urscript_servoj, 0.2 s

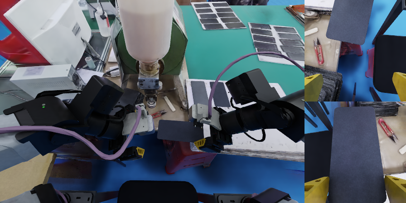R joints 22 71 55 -54 -30 -54, 207 -135 159, 8 57 -82, 99 -13 0, 71. L joints -43 74 56 -41 22 34, 192 50 165, 10 -60 -79, -99 -13 -3, 91. Camera 58 5 561, 54 2 -84, 2 -100 -1
servoj([0.3921, 1.2367, 0.9554, -0.9477, -0.5266, -0.9502]) # right
rq_move(64) # right
servoj([-0.7455, 1.2989, 0.9827, -0.7121, 0.3832, 0.6008]) # left
rq_move(9) # left

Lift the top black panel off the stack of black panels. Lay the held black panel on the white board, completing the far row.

servoj([0.2776, 1.1773, 0.8711, -0.8753, -0.5104, -0.8932]) # right
rq_move(81) # right
servoj([-0.7061, 1.2428, 0.9479, -0.7348, 0.3364, 0.4978]) # left
